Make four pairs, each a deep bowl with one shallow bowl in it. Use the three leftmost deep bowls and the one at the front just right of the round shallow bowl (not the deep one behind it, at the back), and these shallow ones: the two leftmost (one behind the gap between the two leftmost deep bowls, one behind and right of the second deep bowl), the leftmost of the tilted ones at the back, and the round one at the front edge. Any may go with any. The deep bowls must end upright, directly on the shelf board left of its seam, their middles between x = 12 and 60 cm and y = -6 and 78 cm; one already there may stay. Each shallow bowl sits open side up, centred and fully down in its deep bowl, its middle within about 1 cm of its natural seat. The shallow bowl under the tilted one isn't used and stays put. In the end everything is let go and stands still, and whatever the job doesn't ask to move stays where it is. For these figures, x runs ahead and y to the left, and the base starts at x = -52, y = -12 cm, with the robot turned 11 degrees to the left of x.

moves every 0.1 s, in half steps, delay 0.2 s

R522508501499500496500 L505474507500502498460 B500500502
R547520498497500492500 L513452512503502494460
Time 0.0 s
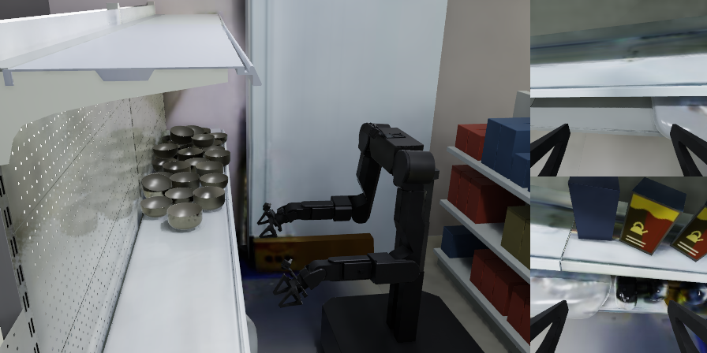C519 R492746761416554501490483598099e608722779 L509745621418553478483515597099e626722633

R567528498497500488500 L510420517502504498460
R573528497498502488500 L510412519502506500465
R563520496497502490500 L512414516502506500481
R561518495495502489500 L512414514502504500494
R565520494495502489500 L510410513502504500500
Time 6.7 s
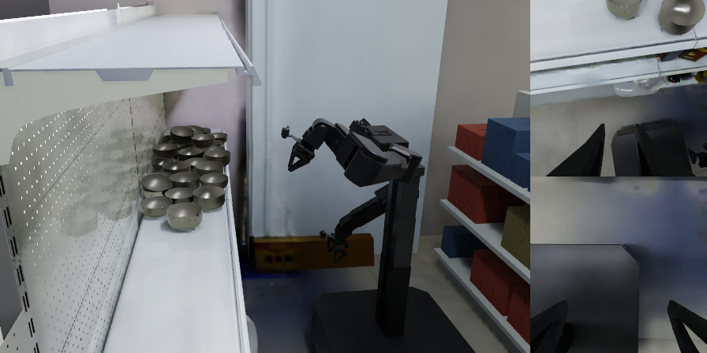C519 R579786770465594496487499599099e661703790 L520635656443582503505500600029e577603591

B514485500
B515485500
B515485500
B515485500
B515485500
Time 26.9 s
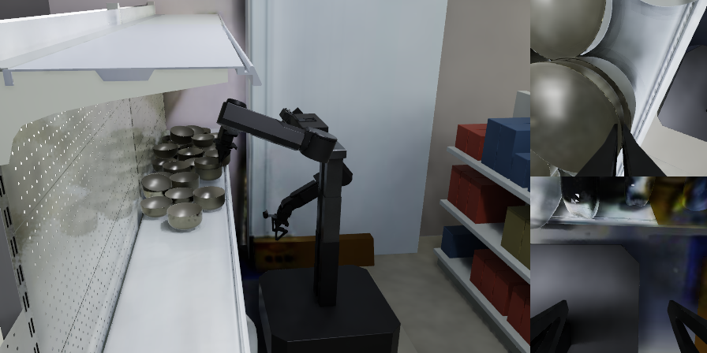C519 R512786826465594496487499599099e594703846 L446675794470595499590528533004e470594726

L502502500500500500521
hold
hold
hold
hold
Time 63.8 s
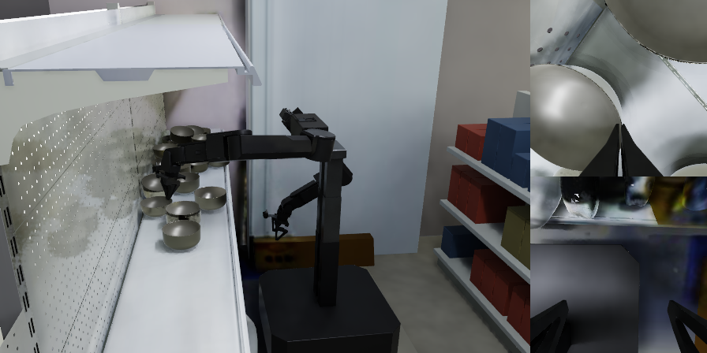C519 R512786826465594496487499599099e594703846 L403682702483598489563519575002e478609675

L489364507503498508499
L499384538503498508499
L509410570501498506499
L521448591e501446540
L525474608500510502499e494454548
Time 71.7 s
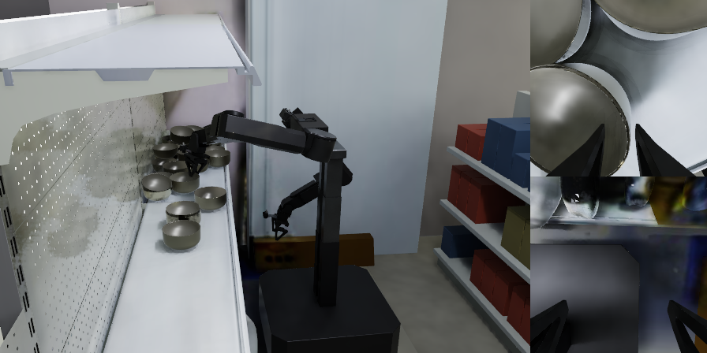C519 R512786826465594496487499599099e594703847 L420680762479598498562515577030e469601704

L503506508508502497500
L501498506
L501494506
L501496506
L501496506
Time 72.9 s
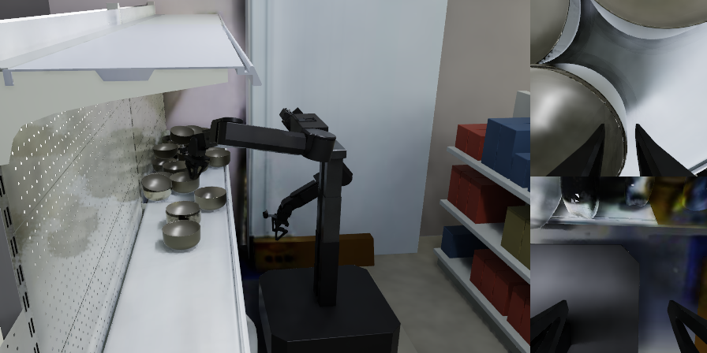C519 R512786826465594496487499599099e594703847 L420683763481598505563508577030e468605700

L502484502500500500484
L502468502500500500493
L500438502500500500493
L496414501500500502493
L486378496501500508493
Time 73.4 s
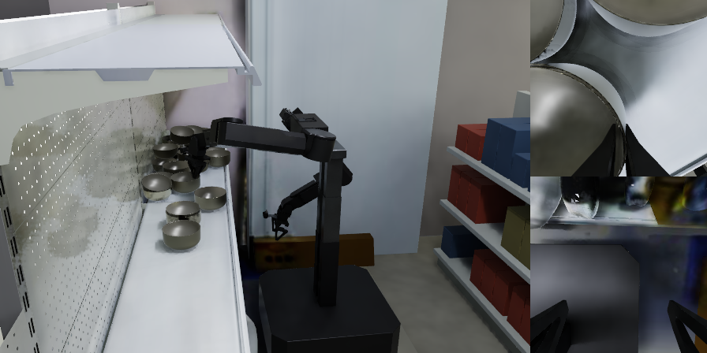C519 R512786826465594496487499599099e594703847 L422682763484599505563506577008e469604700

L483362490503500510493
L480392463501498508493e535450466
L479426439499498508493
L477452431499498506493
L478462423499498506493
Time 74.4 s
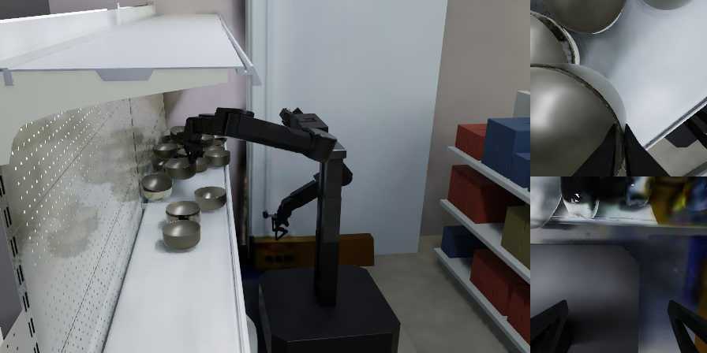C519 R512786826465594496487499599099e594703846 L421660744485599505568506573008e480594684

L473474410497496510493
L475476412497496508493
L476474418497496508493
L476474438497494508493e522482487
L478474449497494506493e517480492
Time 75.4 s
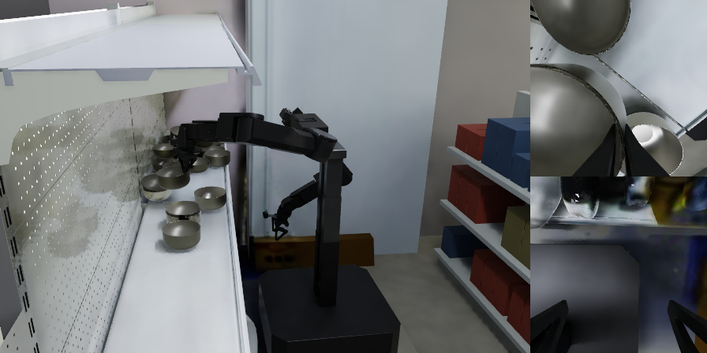C519 R512786826465594496487499599099e594703846 L418660717484599505571508570008e488595671

L482474467497496506493
L482474465497496506493
L482474467497494508493
L484476468497494508494
L487476476497496506494
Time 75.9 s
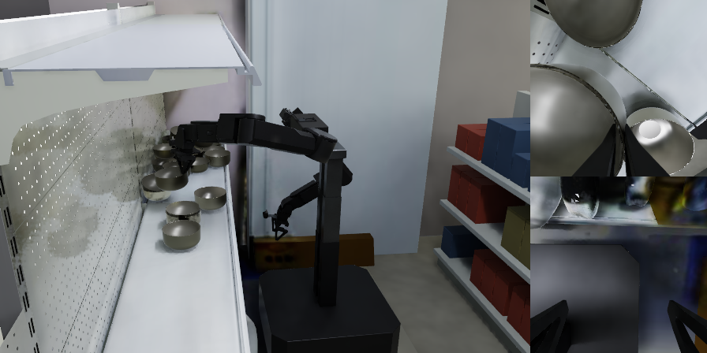C519 R512786826465594496487499599099e594703846 L417660713484599504572509569007e489595669

L486476482497496506494
L486476484497496506493
L486476484497496506493
L486476484497494506493
L489480489499496506494
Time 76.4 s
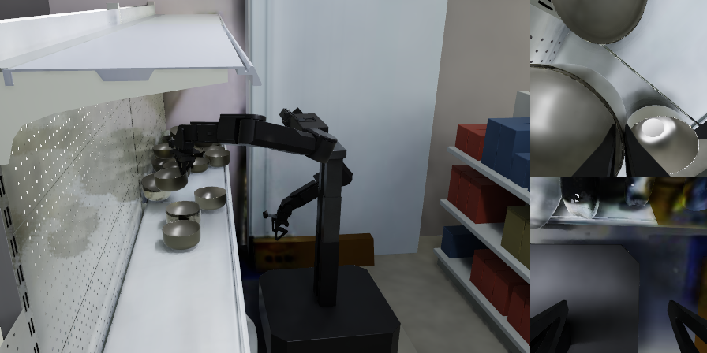C519 R512786826465594496487499599099e594703846 L417659711484599504572509569007e490595668

L495486495
L498494498
L498496498
hold
hold
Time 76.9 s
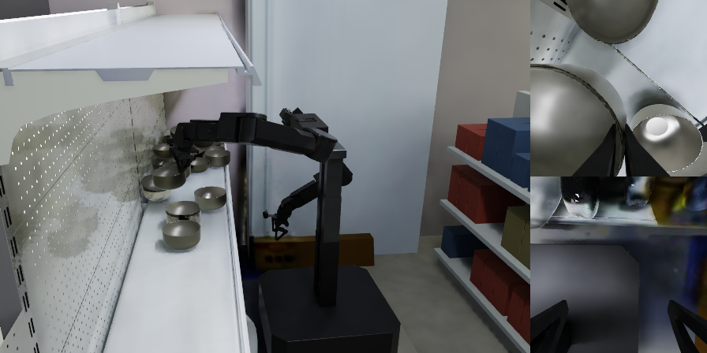C519 R512786826465594496487499599099e594703846 L416657709482598503570511571008e490594668

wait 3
L498530500498500502493
L498560498493500505493
L508570501
L519586506497504492493
L517592512499504492493e479554487
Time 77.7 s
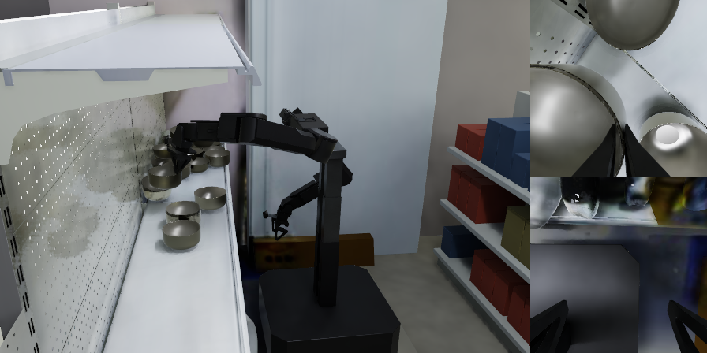C519 R512786826465594496487499599099e594703846 L412658707474597500567518572008e490595668

L519586510499504492494e482556486
L520562517503504492493
L516546514501504496493
L508534515
L512542514503504494493
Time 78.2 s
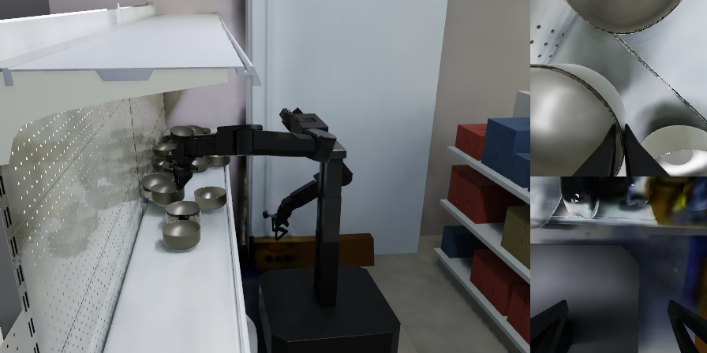C519 R512786826465594496487499599099e594703846 L413674706477597498567517572008e487603666

L515544512501504494493
L515546510501504494493e491534493
L515540510501504494493e493532493
L516536516503502494493
L514532514501502494493
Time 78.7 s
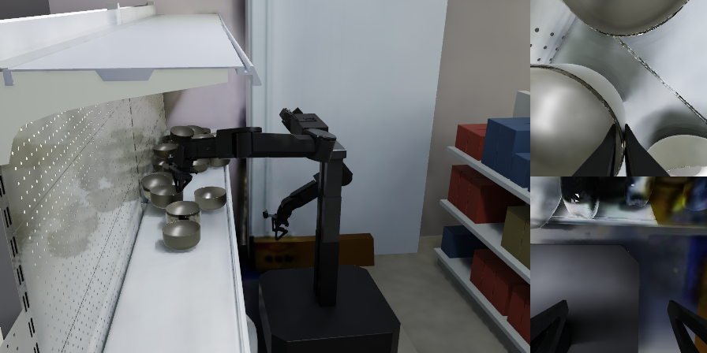C519 R512786826465594496487499599099e594703846 L413678706475597498567519571007e486605666

L514532516501504494494
L514528516503506494494
L512522514501504496494
L513522512
L512520514501504496494
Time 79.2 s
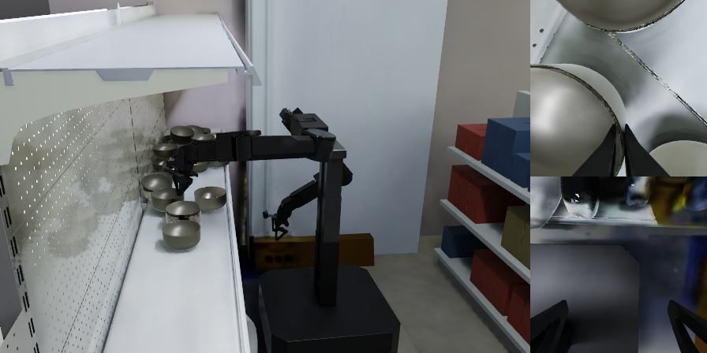C519 R512786826465594496487499599099e594703846 L413680707476597499567518572007e486608665

L514520516501506494494
L514520516501504494494
L511516511
L507508509
L503504506
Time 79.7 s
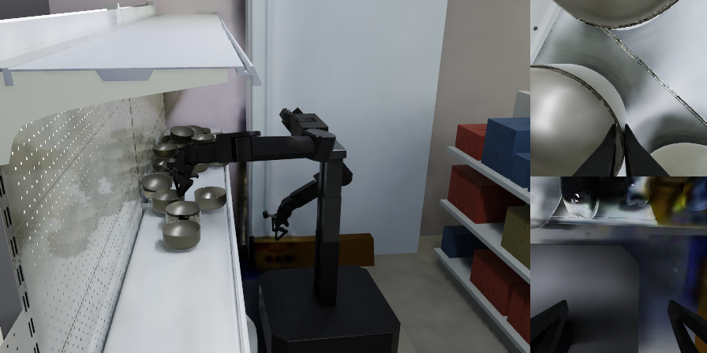C519 R512786826465594496487499599099e594703846 L414682707477597499568517572007e485609665

L503502504
L501502504
hold
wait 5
L500500500500500500524
L500500500500500500524
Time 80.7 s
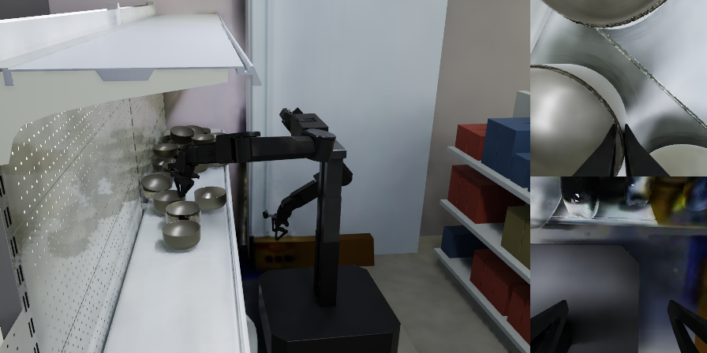C519 R512786826465594496487499599099e594703846 L414683708478597499568517571007e485609665

L500500500500500500519
hold
hold
hold
hold
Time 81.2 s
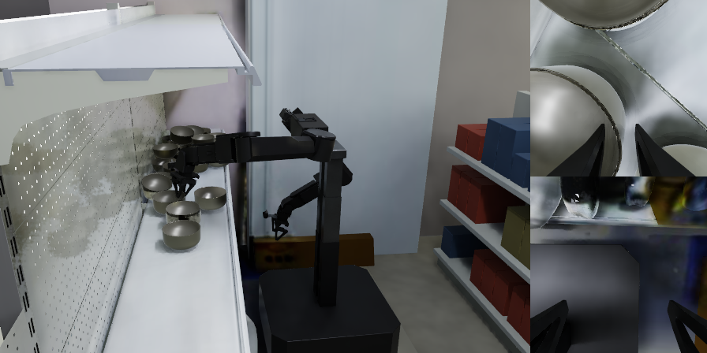C519 R512786826465594496487499599099e594703846 L414683708477597499568517571029e485609665

L500476498
L500452498
L496418501
L490384503503500506500
L473398525507496511500
L462432544509492511500
L466464546507494507500
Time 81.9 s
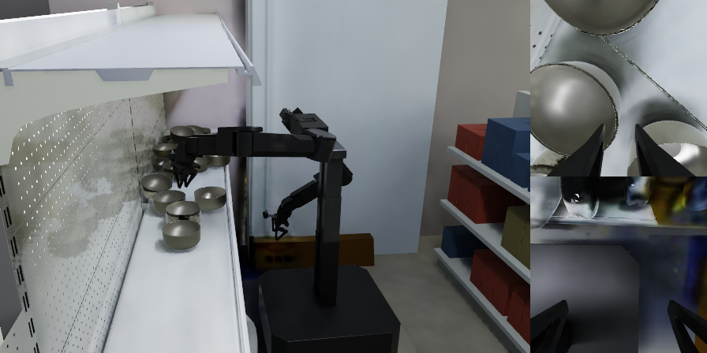C519 R512786826465594496487499599099e594703846 L416670710480598500569514571029e487604666

L465478552507494507500
L461486553511490507500
L461490555511492505500
L462500558512492504500
L461506553510490503500
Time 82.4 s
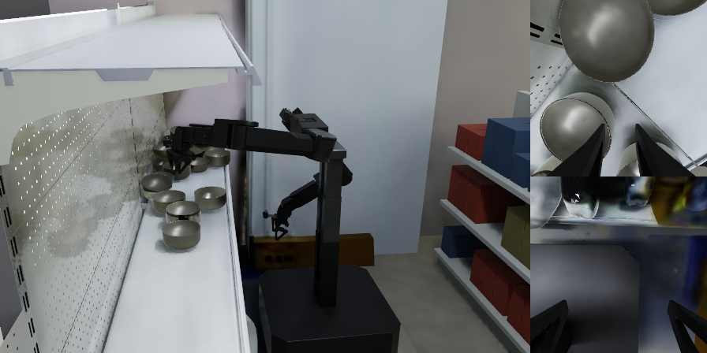C519 R512786826465594496487499599099e594703847 L408662723473596506564513575029e482601674

L465504552509492505500
L476500533507496505500
L481504522
L480508518502494500500
L479510526
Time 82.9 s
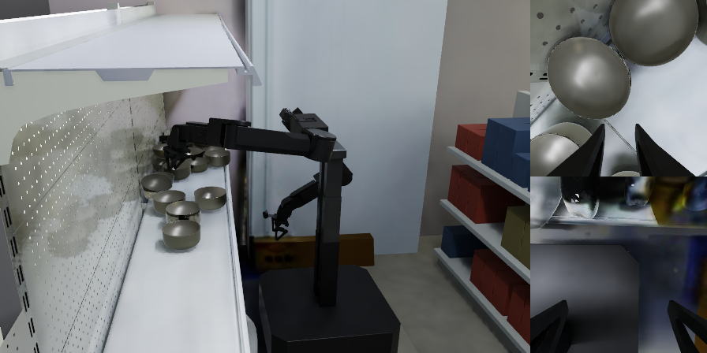C519 R512786826465594496487499599099e594703847 L401663736470595511561510578029e476603682

L483510524
L484506512504496501500
L487504506
L487504506
L487506510
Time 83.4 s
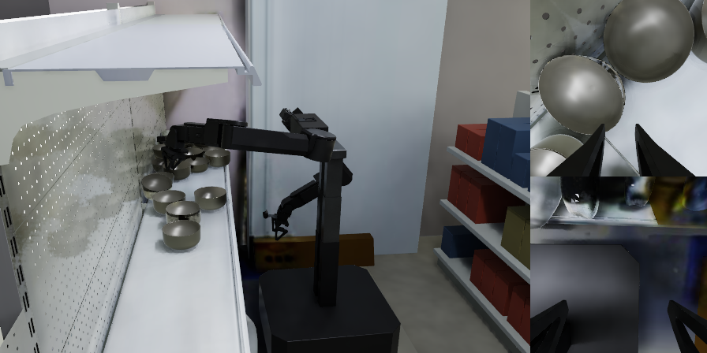C519 R512786826465594496487499599099e594703847 L398665741470595511560510580029e473605687

L488506513
L489506507
L492502501
L494500497
L495500495
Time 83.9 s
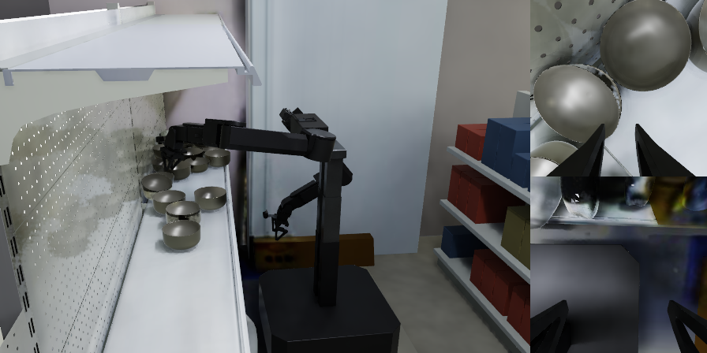C519 R512786826465594496487499599099e594703847 L396666744470595512560509580029e472605690

L495500495
L495500495
L496500498
hold
hold
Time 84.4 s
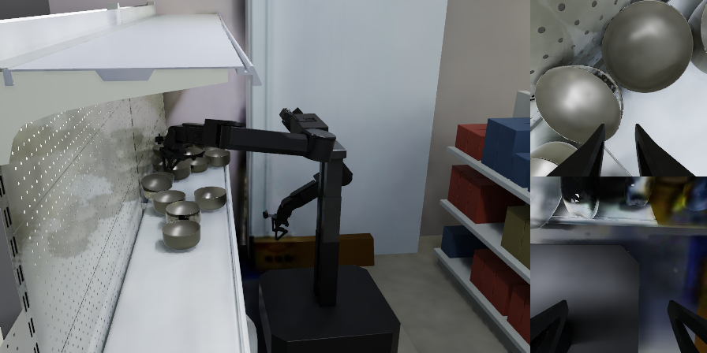C519 R512786826465594496487499599099e594703847 L396666744469594512559509580029e471606690

hold
L498518498502498502500
L497532496501498504500
L501542494498500504500
L501528492
L505520495
L504520497
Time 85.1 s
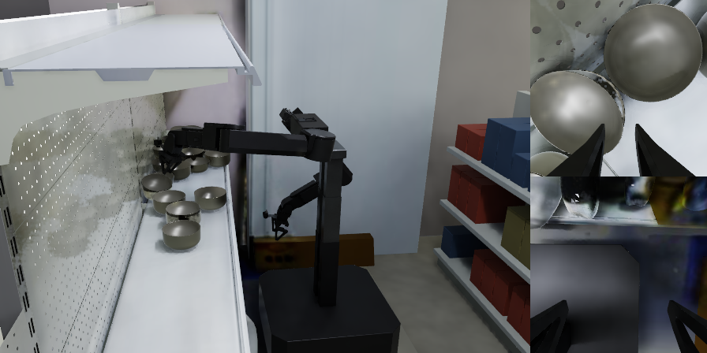C519 R512786826465594496487499599099e594703847 L394670744466593514557509582029e471609690

L504526497
L504526497
L502522496
L501520494
L501522494
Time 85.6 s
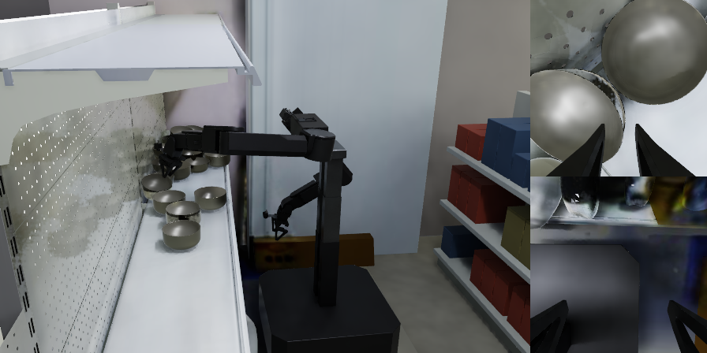C519 R512786826465594496487499599099e594703847 L394674744466593514557509582029e470610690

L502516496
L504510497
L502504498
L502504498
L502504496
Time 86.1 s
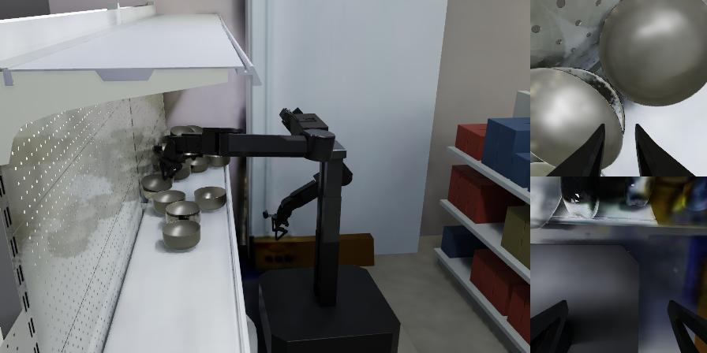C519 R512786826465594496487499599099e594703847 L394676744467593514557508582029e470612690

L502504498
hold
hold
hold
hold
hold
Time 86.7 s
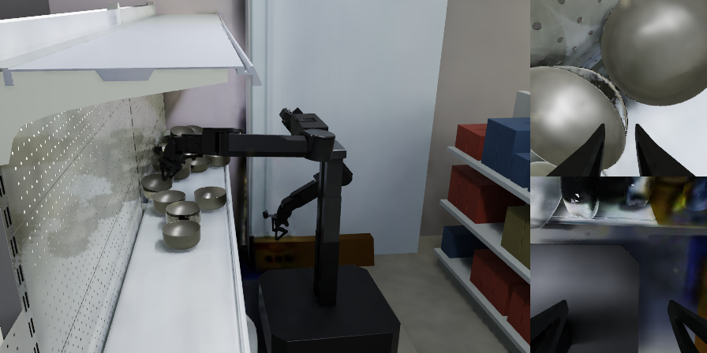C519 R512786826465594496487499599099e594703847 L394677743466593512557510582029e470612690

L501498504500500500471
L505498507500500500471
L505482507500500500484
L505466505
L505440507
L501408508
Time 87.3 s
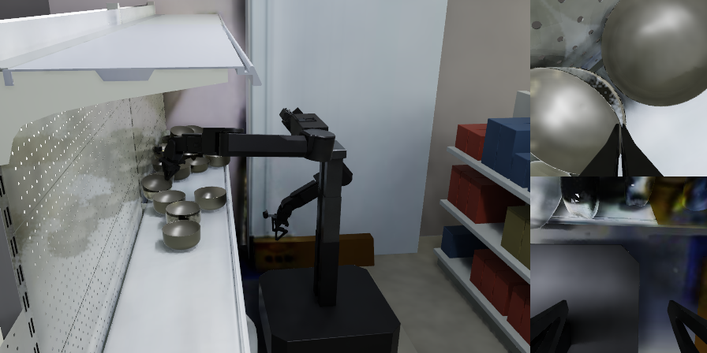C519 R512786826465594496487499599099e594703847 L394677743467594511556510582002e470611690

L514384498502502502499
L532378490500502502499
L555418481496502499499e538456452
L566456470496502498499e539472444
L574484471495504495499
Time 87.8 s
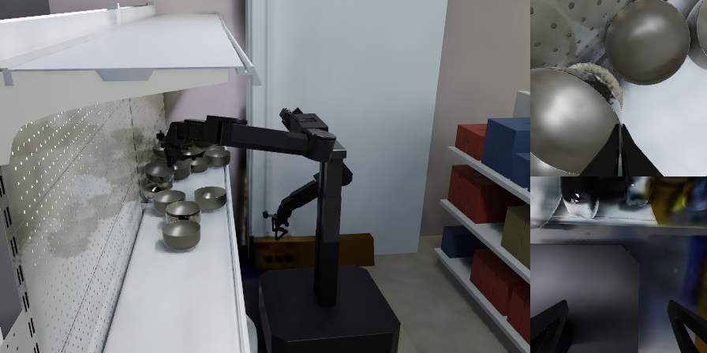C519 R512786826465594496487499599099e594703846 L399660742469595508557512581002e474602688

L576484471493504495499
L576480473493504495499
L578484472493504495499
L553490482
L553488482496504498499
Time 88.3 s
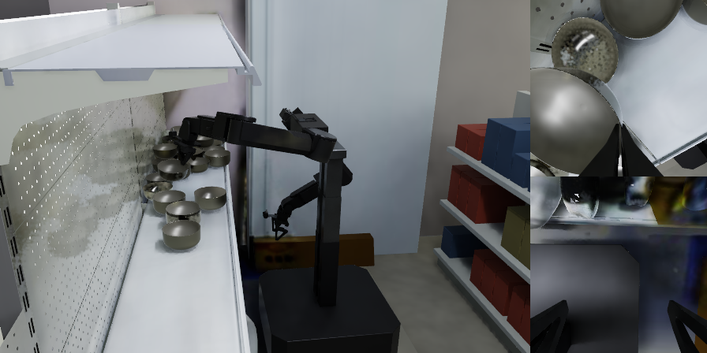C519 R512786826465594496487499599099e594703846 L415657734474596502558514580002e481597678

L562488476495500495499e539462479
L575486465495502495499e552454472
L547482476494502499499
L551490480497502496499
L562494474495500495499
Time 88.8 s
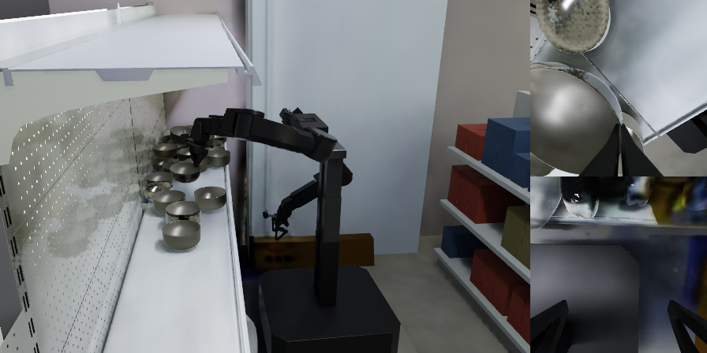C519 R512786826465594496487499599099e594703846 L428657728478597497560516578002e489591672

L573490469495502495499e548468474
L551486478e540466487
L540488485494502499499
L538492485496500498499
L540494483497500496499
